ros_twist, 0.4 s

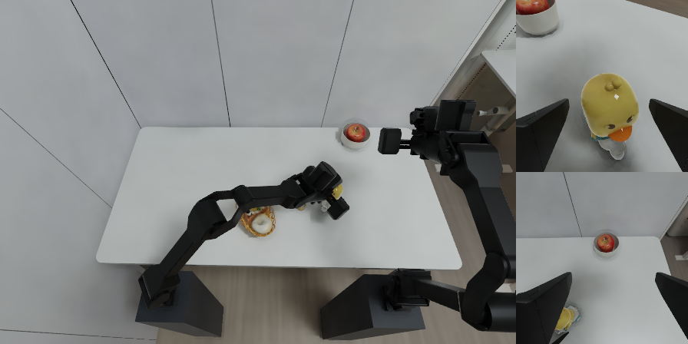R 351 -331 341, 77 2 -64, 0 -100 -3, 82. L 327 -191 91, 41 -65 -64, -84 -54 0, 80. Camera -136 36 908, 55 3 -83, 2 -100 -2

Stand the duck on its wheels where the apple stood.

right_twist: {linear: {x: 0.000, y: 0.000, z: 0.000}, angular: {x: 0.00, y: 0.00, z: 0.00}}
right_gripper: {position: 0.083}
left_twist: {linear: {x: -0.035, y: 0.116, z: 0.169}, angular: {x: 0.00, y: 0.00, z: 0.10}}
left_gripper: {position: 0.086}
